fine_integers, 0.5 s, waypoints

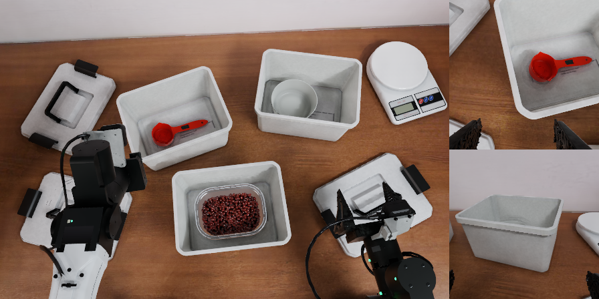R 241 -219 186, 99 15 -7, 14 -99 -7, 87. L 328 253 189, 69 2 -73, 8 -100 5, 48. Camera 82 26 913, 33 3 -94, -3 -100 -4
24111,-21892,18604,-21985,-933,-20317,8660,32817,25279,18876,29022,1492,11528,4821

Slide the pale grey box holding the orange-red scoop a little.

24111,-21892,18606,-21984,-933,-20318,8660,43335,27974,17090,31140,5140,4876,4792
